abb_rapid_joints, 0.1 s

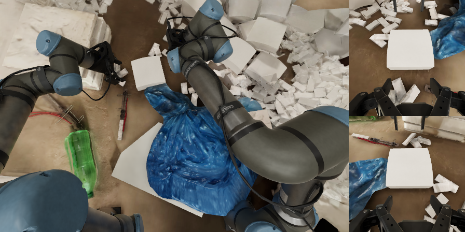R joints -69 -137 -65 -64 118 -78, 744 -29 93, -9 49 -86, 98 17 -1, 87. L joints -77 -123 -89 -59 61 93, 704 201 93, 9 -49 -87, -99 -17 0, 87. Camera 351 -2 789, 17 -5 -98, -7 -100 3
T_ROB_R: MoveAbsJ [-69.0,-137.0,-64.7,-63.5,118.2,-78.0], vmax, fine, tool0;
T_ROB_R: g_MoveTo 87.2;
T_ROB_L: MoveAbsJ [-77.1,-123.0,-88.5,-59.0,61.4,92.7], vmax, fine, tool0;
T_ROB_L: g_MoveTo 87.4;

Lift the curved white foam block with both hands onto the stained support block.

T_ROB_R: MoveAbsJ [-68.8,-137.9,-65.5,-61.8,118.2,-77.8], vmax, fine, tool0;
T_ROB_L: MoveAbsJ [-77.4,-124.1,-89.2,-57.0,61.4,92.3], vmax, fine, tool0;
